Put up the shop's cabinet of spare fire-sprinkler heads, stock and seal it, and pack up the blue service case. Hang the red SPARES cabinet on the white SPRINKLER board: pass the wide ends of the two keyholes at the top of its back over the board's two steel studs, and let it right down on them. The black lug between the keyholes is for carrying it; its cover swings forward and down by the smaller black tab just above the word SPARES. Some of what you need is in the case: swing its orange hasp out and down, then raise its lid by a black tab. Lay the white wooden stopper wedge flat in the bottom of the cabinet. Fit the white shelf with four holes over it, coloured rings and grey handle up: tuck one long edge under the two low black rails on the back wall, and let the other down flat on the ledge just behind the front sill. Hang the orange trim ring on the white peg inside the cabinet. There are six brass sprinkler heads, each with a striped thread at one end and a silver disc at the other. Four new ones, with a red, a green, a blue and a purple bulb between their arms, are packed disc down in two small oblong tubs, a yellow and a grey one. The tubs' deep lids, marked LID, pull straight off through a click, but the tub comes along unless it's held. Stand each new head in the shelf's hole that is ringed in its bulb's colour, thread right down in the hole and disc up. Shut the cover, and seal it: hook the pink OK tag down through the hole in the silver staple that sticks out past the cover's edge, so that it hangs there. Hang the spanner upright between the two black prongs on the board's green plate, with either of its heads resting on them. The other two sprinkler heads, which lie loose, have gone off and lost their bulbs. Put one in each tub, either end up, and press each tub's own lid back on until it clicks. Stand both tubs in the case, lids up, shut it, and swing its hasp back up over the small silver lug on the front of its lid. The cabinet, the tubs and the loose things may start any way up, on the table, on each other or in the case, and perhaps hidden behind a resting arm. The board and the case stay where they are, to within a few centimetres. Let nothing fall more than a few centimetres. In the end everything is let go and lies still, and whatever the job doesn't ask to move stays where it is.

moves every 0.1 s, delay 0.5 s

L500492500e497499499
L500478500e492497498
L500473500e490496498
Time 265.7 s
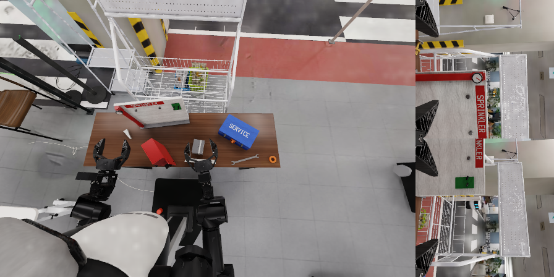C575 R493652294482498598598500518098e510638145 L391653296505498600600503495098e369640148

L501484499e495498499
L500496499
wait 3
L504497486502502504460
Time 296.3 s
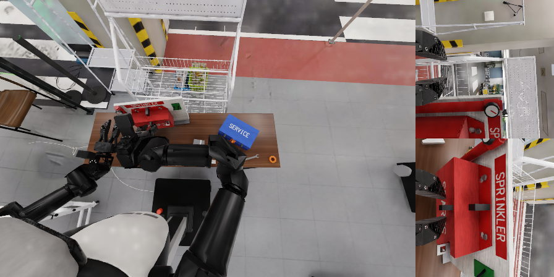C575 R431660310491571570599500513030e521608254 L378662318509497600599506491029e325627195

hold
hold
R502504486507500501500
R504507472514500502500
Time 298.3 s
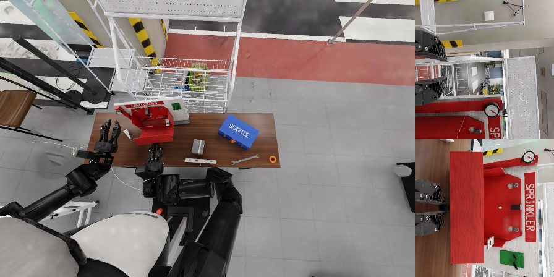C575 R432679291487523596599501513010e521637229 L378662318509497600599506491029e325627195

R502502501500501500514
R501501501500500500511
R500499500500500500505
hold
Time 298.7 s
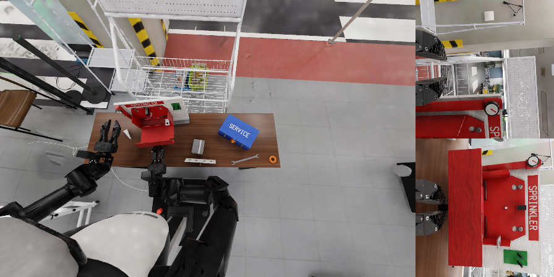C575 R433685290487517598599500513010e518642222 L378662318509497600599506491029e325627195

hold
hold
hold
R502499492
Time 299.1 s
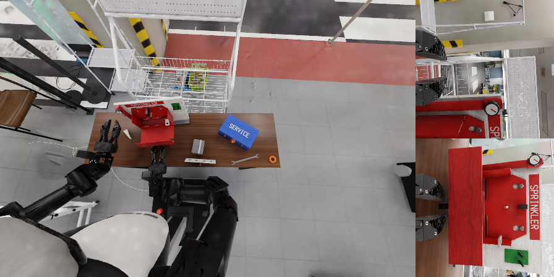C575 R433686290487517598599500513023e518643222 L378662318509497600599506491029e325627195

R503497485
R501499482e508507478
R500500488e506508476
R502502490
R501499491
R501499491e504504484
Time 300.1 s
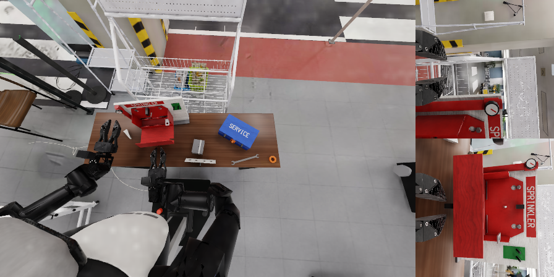C575 R434684284488517598599500512023e521645214 L378662318509497600599506491029e325627195

R500501495e502503487
R499501497e501503488
R501502498
hold
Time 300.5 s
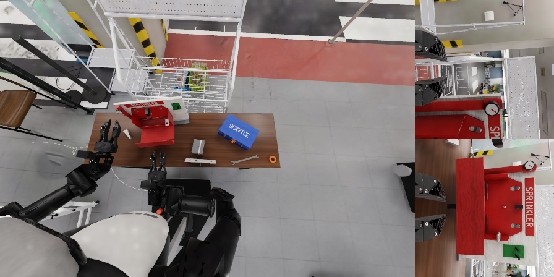C575 R434683281488517598599500512023e522646209 L378662318509497600599506491029e325627195

hold
hold
hold
R514498497497501501507
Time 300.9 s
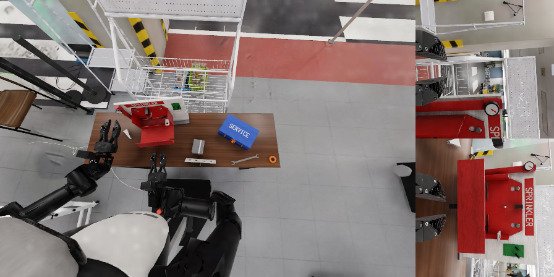C575 R435684280488517598599500512023e523647206 L378662318509497600599506491029e325627195

R529497494495503501507
R536497493494504501505
R522498495496502501500e517495481
R522498496497502501500e517495477
R531500492494504501500
R537498492493504501500
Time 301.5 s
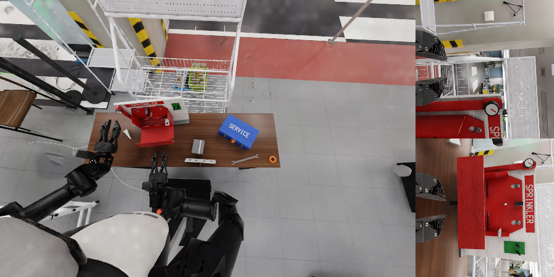C575 R440683279490520597599501510028e527645204 L378662318509497600599506491029e325627195

R522497496497503501500
R523497497497503501500e514491486
R530498496494504501500e520485483
R537499495492505501500
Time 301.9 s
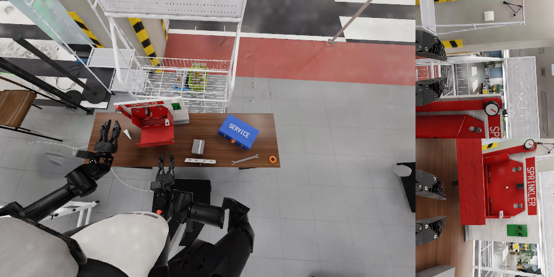C575 R450682277492526596600503507029e535642199 L378662318509497600599506491029e325627195

R522498497496502501500
R523497499496503501500
R530498499492505502500
R536496501492505502500
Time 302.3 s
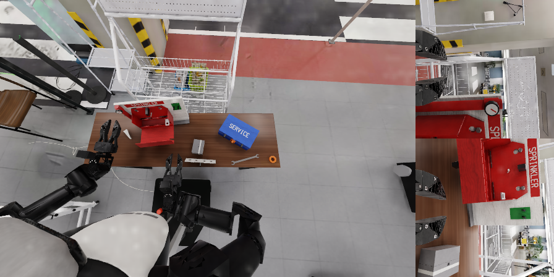C575 R463682275497534594600505501029e544636195 L378662318509497600599506491029e325627195

R523496502496503501500e513485492
R523497504495504501500e511486493
R530500502491506502500
R536496506491506502500
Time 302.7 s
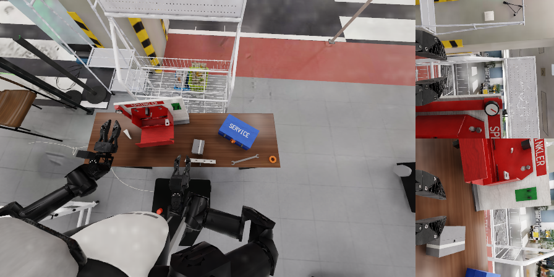C575 R475681274501543590600507495029e551629192 L378662318509497600599506491029e325627195

R521496505495503501500
R521495508495504501500
R528499508490506503500
R531494513492506502500
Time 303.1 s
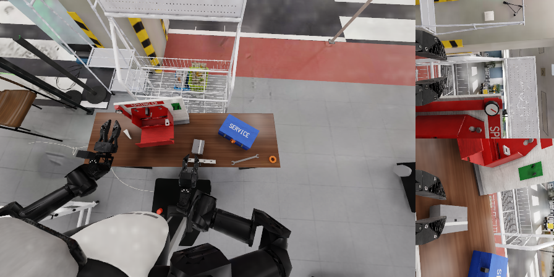C575 R487681274506552585599508488029e558621191 L378662318509497600599506491029e325627195

R531494514492506502500
R532496514490507502500
R529494514492506501500
R529494514492506501500
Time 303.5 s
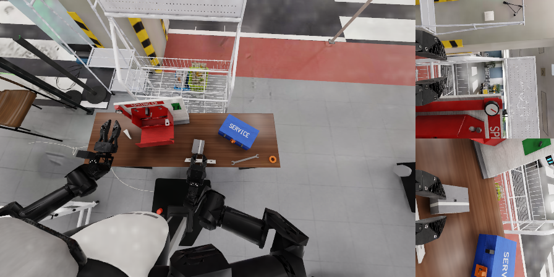C575 R496682275510562578598509481029e563613193 L378662318509497600599506491029e325627195

R534497513490507502500
R531494515493506501500
R532494515492506501500
R531497513490506502500
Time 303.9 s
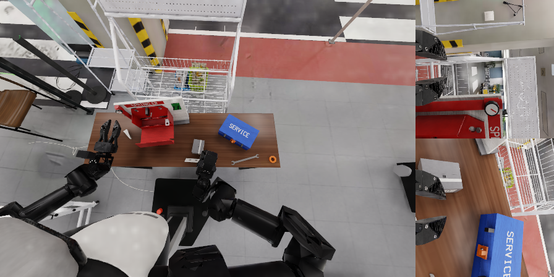C575 R510681280515574565595509469029e568600196 L378662318509497600599506491029e325627195

R531494516493506501500
R518496511497504500500
R515497508497503500500
R514499505495503501500
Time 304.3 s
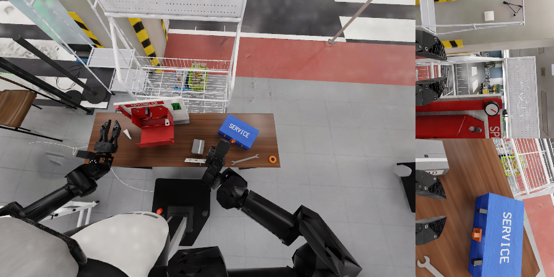C575 R522681283517585550591506459029e569593197 L378662318509497600599506491029e325627195

R515497508496503501500
R511498506497503501500
R510499505498503500500
R508499504498502501500
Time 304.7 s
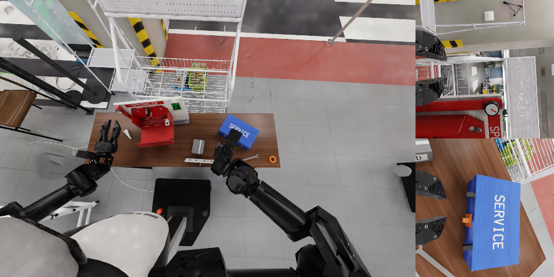C575 R531680286519589542588503453029e570590199 L378662318509497600599506491029e325627195

R507499504497501501500
R507499505498501500500
R506499504498502500500
R504499502
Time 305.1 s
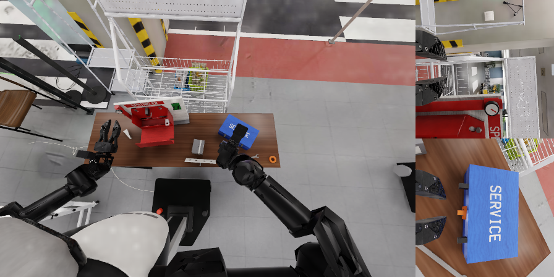C575 R536680289520591537586502450029e570590200 L378662318509497600599506491029e325627195

R502499503
hold
hold
hold
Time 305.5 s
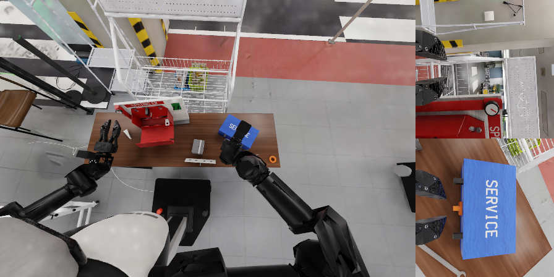C575 R539680289520593532585500448029e569591201 L378662318509497600599506491029e325627195

R502513507
R506526514500501501500
R504522509
R504515505
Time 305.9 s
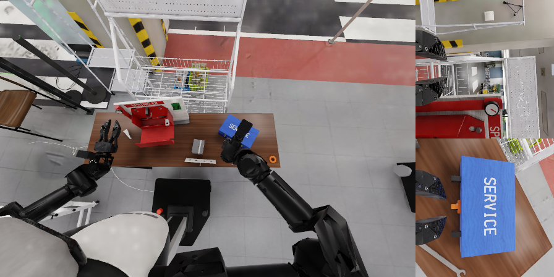C575 R539680290520593532585500448029e569592201 L378662318509497600599506491029e325627195

R503514506
R502510502499500500479
R500503500499500500479
R500500501500500500484
R500500501500501500495
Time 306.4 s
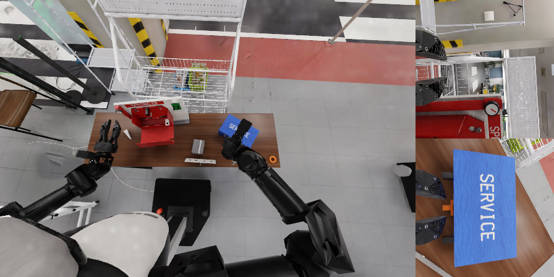C575 R541687294519593532585501447029e567597204 L378662318509497600599506491029e325627195

hold
hold
hold
R499500499507500496500
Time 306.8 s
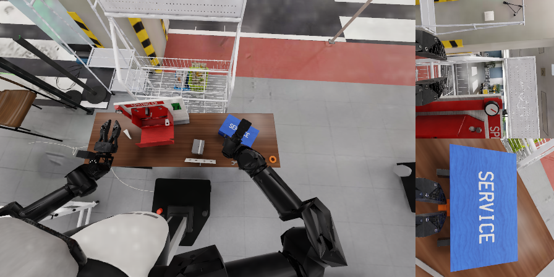C575 R542690295519593532585500447010e567599205 L378662318509497600599506491029e325627195

R498501497514500492500
R496502492514499491500
R495503491513499491500
R495504491514500491500
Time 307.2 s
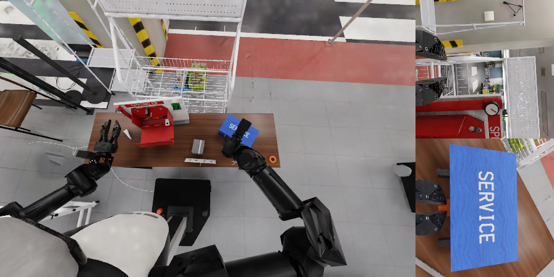C575 R542690295519593531585500447010e567599204 L378662318509497600599506491029e325627195

R495505492514500491500
R495506492513500491500
R496507493513500491500
R496509493514500491500
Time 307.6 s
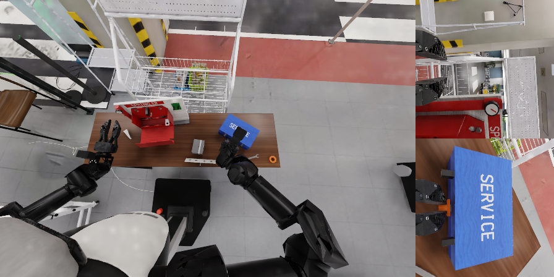C575 R542690295531580551585501447010e567601200 L378662318509497600599506491029e325627195

R497509494514500492500
R498510495513500492500
R499511496513500491500
R499510496507500495500
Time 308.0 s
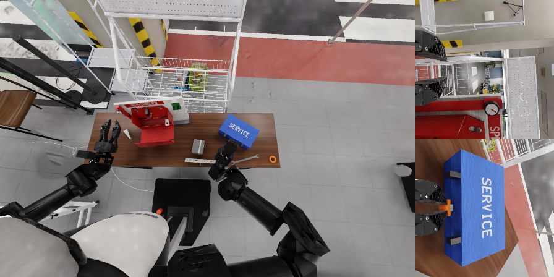C575 R541690293542561567585500447010e564609197 L378662318509497600599506491029e325627195

R500508495e495508494
R501504497499500500514e499502495
R501504497498501500514
R501502498499501500511
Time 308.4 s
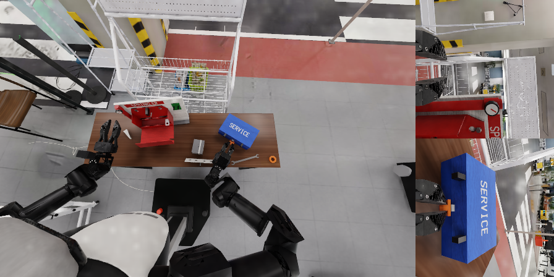C575 R540691293548541578585501447010e559619194 L378662318509497600599506491029e325627195

R500500499500500500505
hold
hold
hold
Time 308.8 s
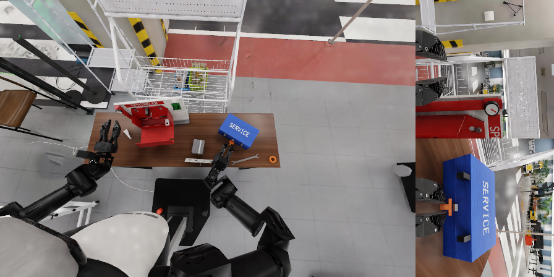C575 R540694292549538579585501447019e556623192 L378662318509497600599506491029e325627195

hold
R497497495
R494495490
R494496489
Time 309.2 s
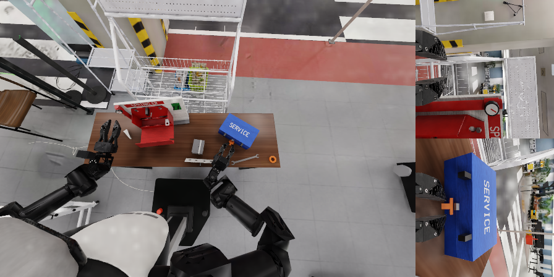C575 R540694292549538579585501447024e556623192 L378662318509497600599506491029e325627195

R495498490
R496498492
R497498493
R497498493
R497498493e499501492
R497498494e499502491
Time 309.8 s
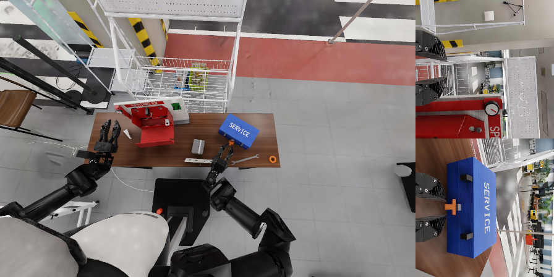C575 R537692289549537579585501447024e557622191 L378662318509497600599506491029e325627195

R498500496
hold
hold
hold
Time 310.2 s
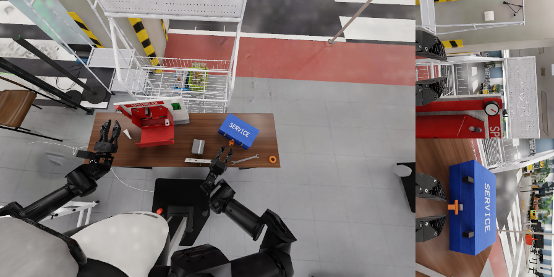C575 R536691286549537579585501447024e557622190 L378662318509497600599506491029e325627195

hold
R492493510497501501506
R485487518495501502506
R483480523497500504505
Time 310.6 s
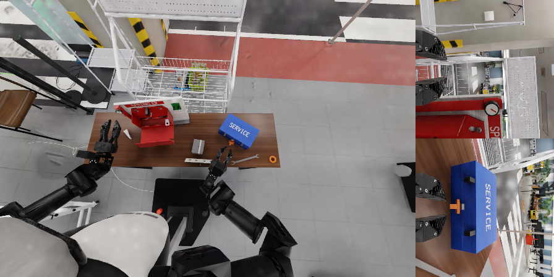C575 R536690285549538579585501447024e557622189 L378662318509497600599506491029e325627195

R491489513
R494490510499500501500
R494493509497501501500e497504501
R492490512e496506501
R494494507499501501500
R495496505498500501500
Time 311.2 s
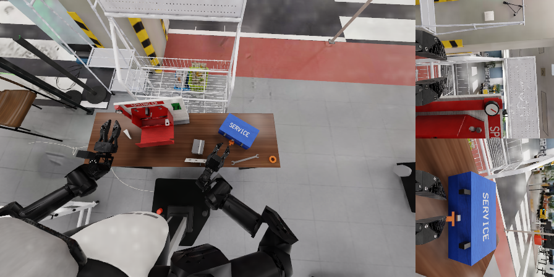C575 R530686291548544576584501447029e557623192 L378662318509497600599506491029e325627195

R496494507
R496494507499500501500
R496495506
R496494506499500501500e496506499
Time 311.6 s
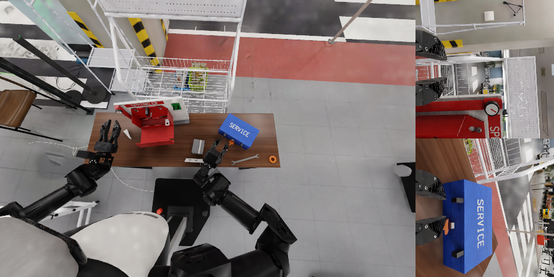C575 R528684294548547574584499446029e556624194 L378662318509497600599506491029e325627195

R497497504e496506496
hold
hold
hold
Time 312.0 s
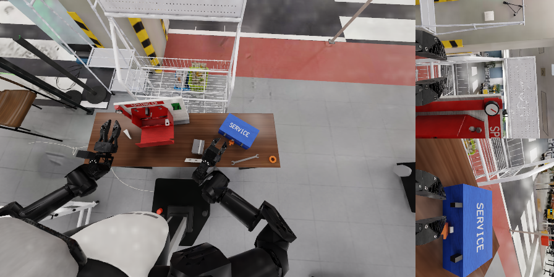C575 R526682296547549573584500446029e556624195 L378662318509497600599506491029e325627195

hold
R507509510
R514516521501501501500
R514511516
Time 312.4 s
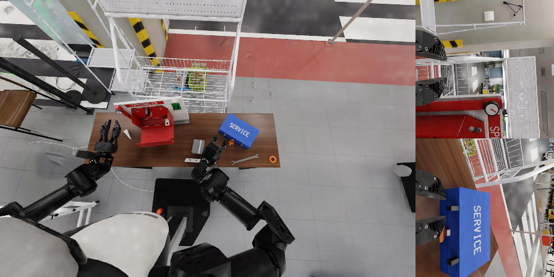C575 R525681297547550573584499446029e555625194 L378662318509497600599506491029e325627195

R509505511
R507506511
R506503508500500499478
R503500503500500499478
R501498501501500500484e498503497
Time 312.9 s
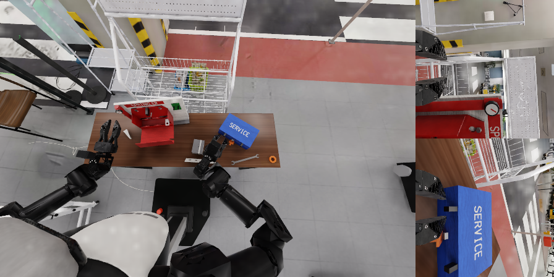C575 R529686302547550573584501445029e553627196 L378662318509497600599506491029e325627195

R501499501500500500495e498503497
hold
hold
hold
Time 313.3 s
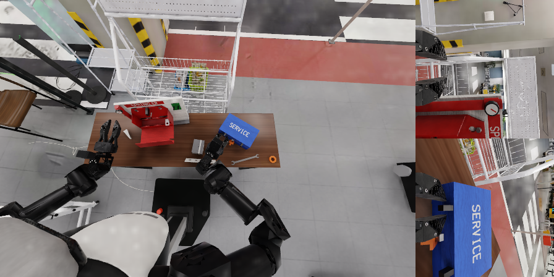C575 R530688305547550573584500446012e552628196 L378662318509497600599506491029e325627195

R503482505498500502500
R506465509495500504500
R510453517495500504500
R513453522495500503500
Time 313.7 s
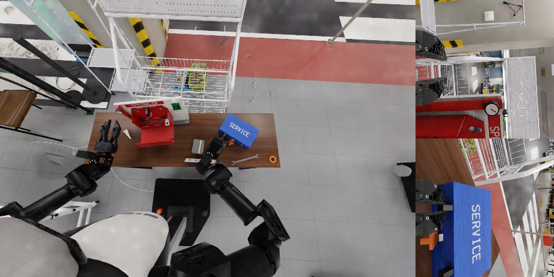C575 R530688305547550573584500446010e553628196 L378662318509497600599506491029e325627195

R517456528496500503500
R520459532496500503500
R522467533496501503500
R522473532497501503500
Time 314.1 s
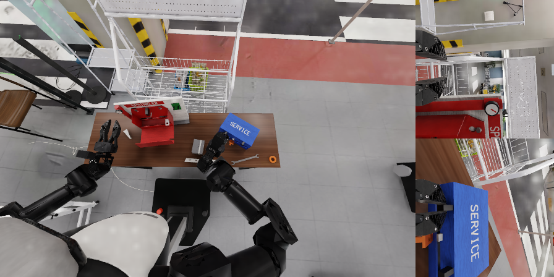C575 R532679307544559568584500446010e557622199 L378662318509497600599506491029e325627195

R517481524498500502500
R517486525497500502500
R519489529496501503500
R517491525497501503500
